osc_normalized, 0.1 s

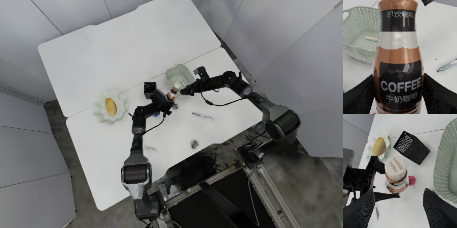R 441 -99 227, 38 72 -58, 31 -70 -65, 63. L 449 -7 147, 22 -77 -60, -94 -34 9, 56. Camera 204 111 924, 21 -12 -97, -43 -90 2

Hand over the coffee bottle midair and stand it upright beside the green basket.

[0.000, 0.000, 0.000, 0.000, 0.000, 0.000, -0.30, 0.000, 0.006, 0.005, -0.003, 0.010, -0.002, 0.70]
